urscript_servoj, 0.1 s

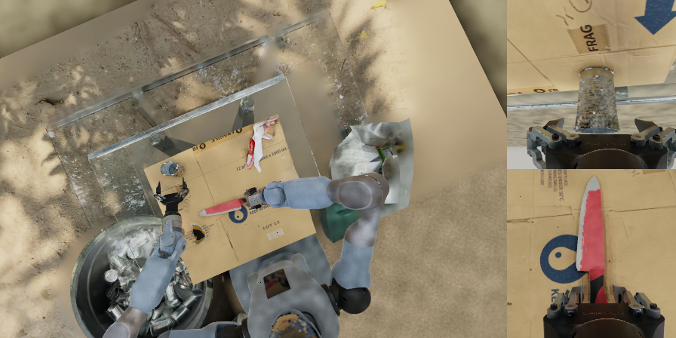R joints -125 -65 65 111 88 -16 -7, 384 -3 21, 6 42 -91, 99 -13 0, 45. L joints 144 23 -84 -109 84 5 28, 602 258 102, 85 -18 -50, 21 98 0, 103. Camera 437 -67 1380, 5 -2 -100, -40 -92 0
servoj([-2.1829, -1.1384, 1.1397, 1.9376, 1.5416, -0.2862, -0.1183]) # right
rq_move(145) # right
servoj([2.5191, 0.3953, -1.4737, -1.9111, 1.4690, 0.0894, 0.4820]) # left
rq_move(1) # left

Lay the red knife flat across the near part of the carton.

servoj([-2.1446, -1.1269, 1.1477, 1.9550, 1.5555, -0.3015, -0.1373]) # right
rq_move(0) # left
